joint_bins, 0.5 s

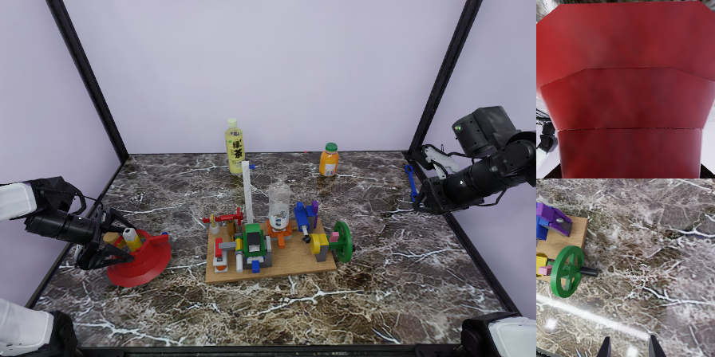R joints 14 62 68 -68 -6 -2, 237 -331 223, 42 21 -88, 27 -96 -10, 26. L joints 14 78 47 -57 45 -94, 234 334 104, 18 -69 -70, 95 30 -4, 88. Camera -171 -6 653, 76 1 -65, 0 -100 -1

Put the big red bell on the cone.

128 128 128 128 128 128 71 129 135 116 147 129 129 200
